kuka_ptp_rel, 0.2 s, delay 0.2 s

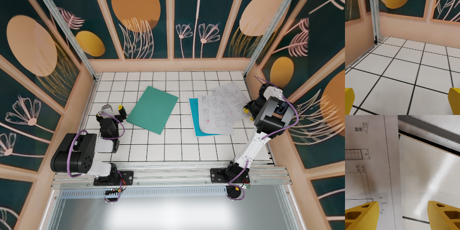R joints -26 124 95 -63 0 41, 352 -499 28, -3 1 -100, -94 -34 2, 47. L joints -2 87 11 69 -18 -6, 353 342 124, 96 27 -12, 28 -96 6, 93. Camera -106 -2 845, 50 -1 -87, -2 -100 0

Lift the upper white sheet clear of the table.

R: PTP_REL {A1 0.10, A2 0.42, A3 -0.84, A4 1.27, A5 0.00, A6 0.09}
